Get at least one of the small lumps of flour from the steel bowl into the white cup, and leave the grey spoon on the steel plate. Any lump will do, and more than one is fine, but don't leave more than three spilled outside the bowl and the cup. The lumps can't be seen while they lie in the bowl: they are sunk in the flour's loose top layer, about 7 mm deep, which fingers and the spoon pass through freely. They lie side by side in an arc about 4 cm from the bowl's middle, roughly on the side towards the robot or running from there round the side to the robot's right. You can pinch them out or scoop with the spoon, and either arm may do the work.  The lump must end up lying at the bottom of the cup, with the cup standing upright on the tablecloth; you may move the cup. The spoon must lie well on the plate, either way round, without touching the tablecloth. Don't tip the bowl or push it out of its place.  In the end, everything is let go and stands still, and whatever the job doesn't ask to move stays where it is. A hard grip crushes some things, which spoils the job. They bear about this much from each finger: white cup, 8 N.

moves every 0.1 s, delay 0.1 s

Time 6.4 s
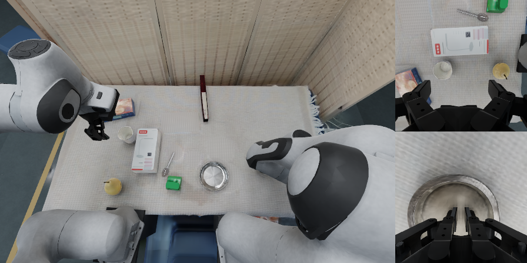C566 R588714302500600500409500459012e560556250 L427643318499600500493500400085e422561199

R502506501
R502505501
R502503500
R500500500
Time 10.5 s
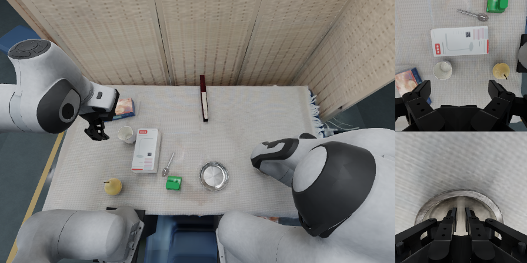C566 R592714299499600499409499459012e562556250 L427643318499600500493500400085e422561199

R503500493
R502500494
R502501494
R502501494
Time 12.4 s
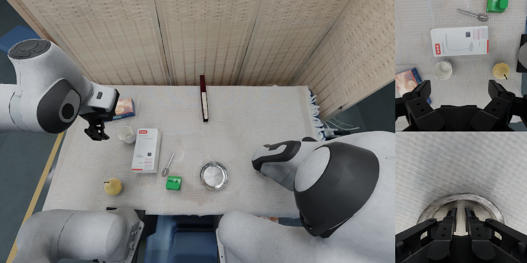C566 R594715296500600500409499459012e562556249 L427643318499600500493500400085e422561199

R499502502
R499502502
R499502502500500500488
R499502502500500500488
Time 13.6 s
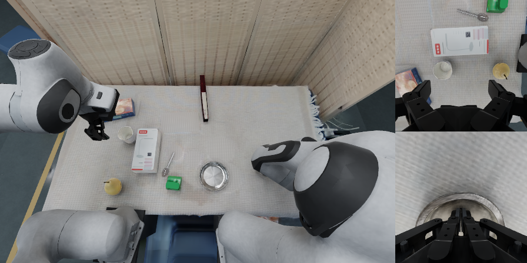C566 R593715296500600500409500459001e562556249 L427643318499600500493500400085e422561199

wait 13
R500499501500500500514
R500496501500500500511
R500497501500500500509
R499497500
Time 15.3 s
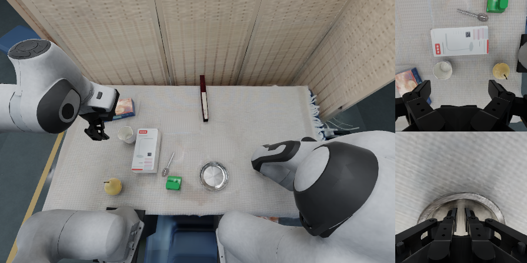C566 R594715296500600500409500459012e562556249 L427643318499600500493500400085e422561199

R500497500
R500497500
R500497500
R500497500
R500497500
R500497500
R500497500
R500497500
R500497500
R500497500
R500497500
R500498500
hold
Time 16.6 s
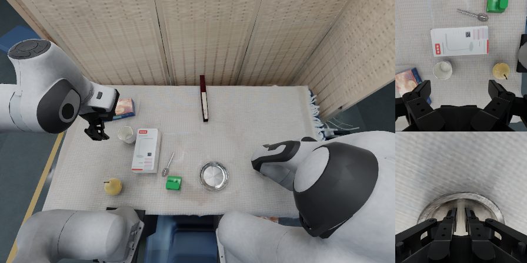C566 R593714297500600500409500459012e562556249 L427643318499600500493500400085e422561199

hold
hold
hold
hold
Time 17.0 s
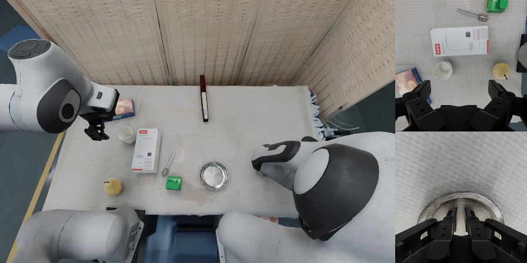C566 R593714296500600500409500459012e562556248 L427643318499600500493500400085e422561199

R501500498
R502500497
R503500496
R504501495
R504501495
R504501495
R503501495
R503501495
R503502496
R503502496
R503503496
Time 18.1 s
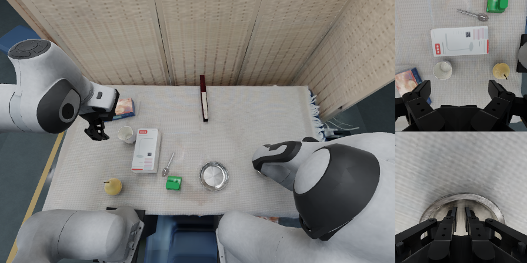C566 R594714296500600500409500460012e562556248 L427643318499600500493500400085e422561199

R502504496
R501504497
R500505497
R500505498
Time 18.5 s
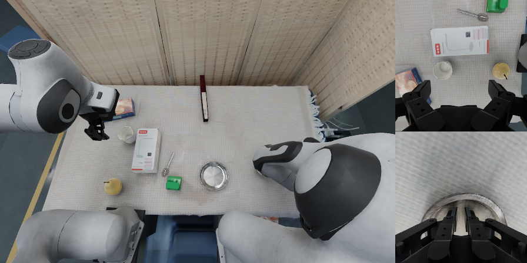C566 R595714296500600500408500460012e562556248 L427643318499600500493500400085e422561199

R500505498
R500505498
R500505498
R500505498
R500504499
R500503501
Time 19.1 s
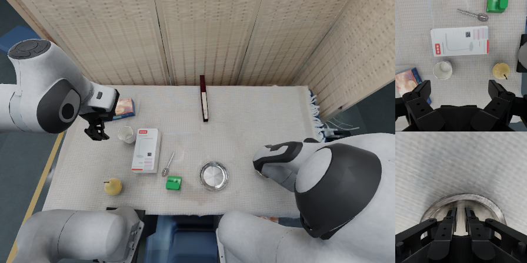C566 R595714295500600500409499459012e562556248 L427643318499600500493500400085e422561199

R500502502
R500502502
R500502502
R500502502
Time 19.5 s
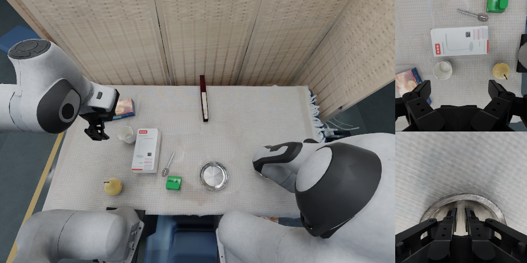C566 R595715295500600500409500459012e562556249 L427643318499600500493500400085e422561199

R500502502500500500488
R500502502500500500488
R501502502500501500491
R501502502
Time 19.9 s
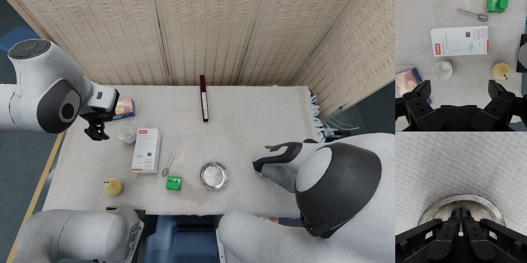C566 R594715294500600500409500459001e562556249 L427643318499600500493500400085e422561199

R501502502
R501502502
R501502502
R501502502
R501502502
R501502502
R501502502
R501502502
R501502502
R501502502
R501502502
R501502502
R501502502
R501502502
R501499503500503500514
R500496505500505500511
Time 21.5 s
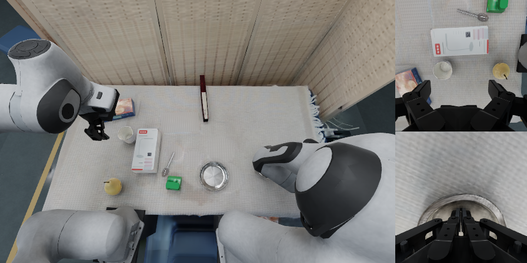C566 R594715294500600500409500459001e562556249 L427643318499600500493500400085e422561199

R498493511500508500509
R494489518500510500500
R491489526500511500500
R487490532499511500500
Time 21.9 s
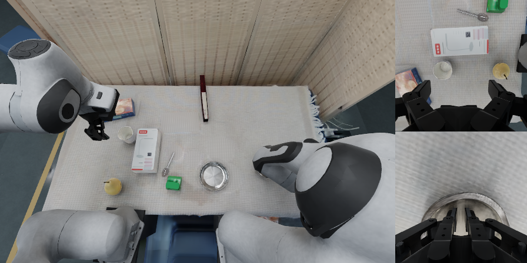C566 R595714296500600501407500464013e562556249 L427643318499600500493500400085e422561199

R485492534499511501500
R484494534499510501500
R486496530498510501500
R488497526498510501500
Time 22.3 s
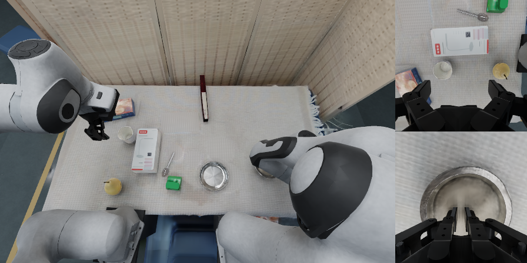C566 R592713304501600502404501473013e561556250 L427643318499600500493500400085e422561199

R490498523498508501500
R492498521498505501500
R493497520498503501500
R493497519498502501500
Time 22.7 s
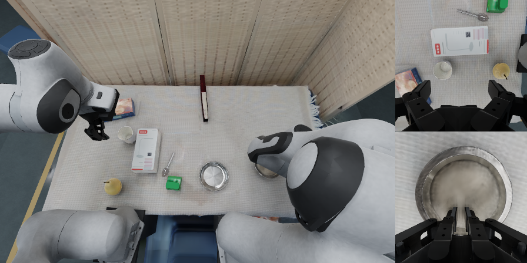C566 R590713308501600502402501479013e561557253 L427643318499600500493500400085e422561199

R493496518
R493496516
R493495515
R493495514
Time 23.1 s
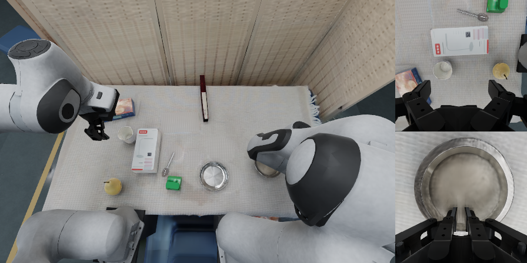C566 R590714311500600502402501479013e561558255 L427643318499600500493500400085e422561199

R493495513
R493495512
R494496507498505500500
R495496503498508500500
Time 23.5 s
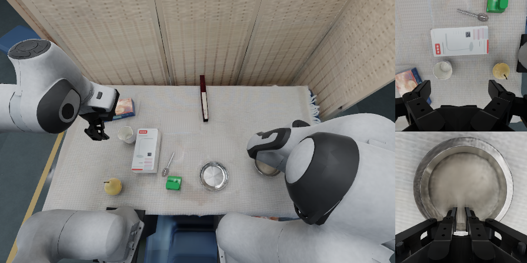C566 R590714312500600501402500480013e562558255 L427643318499600500493500400085e422561199

R498497496499513500500
R501499488499517500500
R503499482499521500500
R502500479499523500500
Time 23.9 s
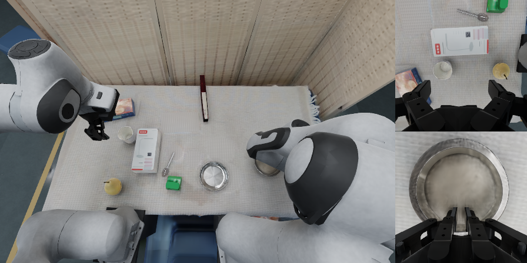C566 R589714311500600500400500492013e561558255 L427643318499600500493500400085e422561199

R499498479500522500500
R497496482501520500500
R495496482501517500500
R494497482501514500500
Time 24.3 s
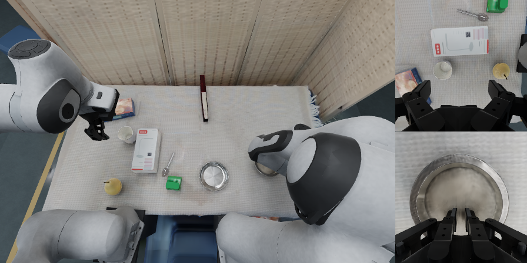C566 R591715307500600499401500513013e562558254 L427643318499600500493500400085e422561199

R493497482500511500500
R492497482500510500500
R492497482500509500500
R492497484500507500500
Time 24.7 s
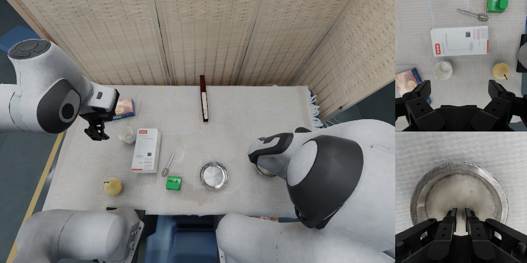C566 R591715304500600500403500523013e561557253 L427643318499600500493500400085e422561199

R492497486500504500500
R492497488
R493497489
R493497490
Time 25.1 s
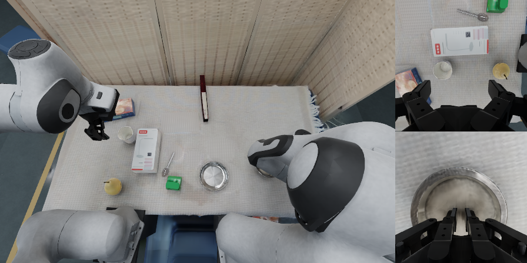C566 R590715303500600500403500526013e561557252 L427643318499600500493500400085e422561199

R493497491
R493497492
R494497492
R494497493
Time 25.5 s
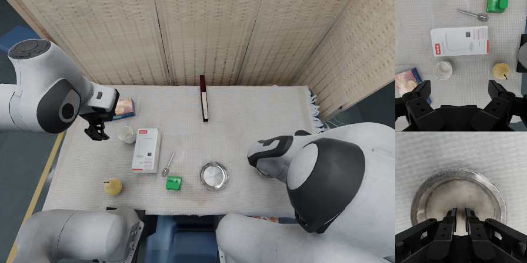C566 R590715302500600500404500526013e561557252 L427643318499600500493500400085e422561199

R496497495
R498497499
R500497502
R502497504
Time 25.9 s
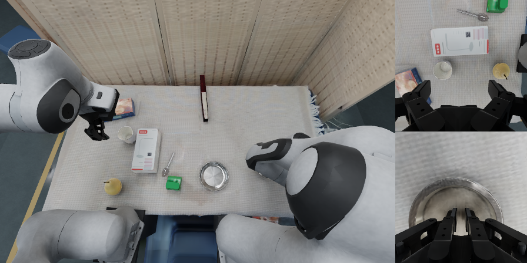C566 R588715299499600499404500527013e560556250 L427643318499600500493500400085e422561199

R503497505
R503498504
R503499504
R502499503
